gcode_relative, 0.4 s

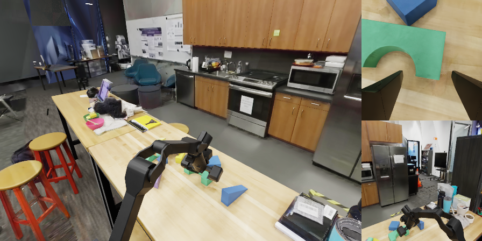R 526 -35 59, 44 -3 -90, -8 -100 0, 64. Camera -104 -313 665, 77 48 -43, 52 -86 -3

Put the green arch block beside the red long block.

G91 G1 X0.8 Y-1.0 Z-5.3 A0.1 B0.0 C0.1 S64.2
